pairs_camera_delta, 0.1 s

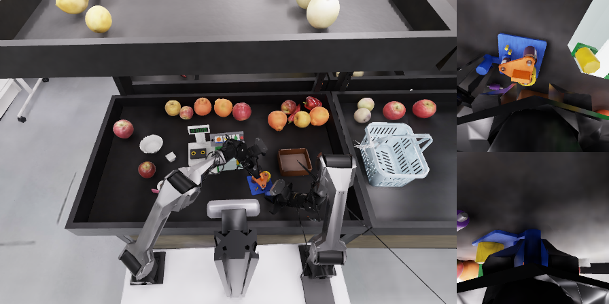R 175 190 1126, -61 0 79, -57 69 -44, 21. L 115 66 1103, 41 37 83, -38 -76 53, 48. Camera 1084, -2 -54 -84

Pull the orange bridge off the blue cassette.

R: position x=+0 y=+0 z=+0 rotation rx=+0.1 ry=+0.0 rz=-0.1 grip=-21 | L: position x=+17 y=+4 z=-9 rotation rx=+0.9 ry=+3.7 rz=+3.4 grip=+1
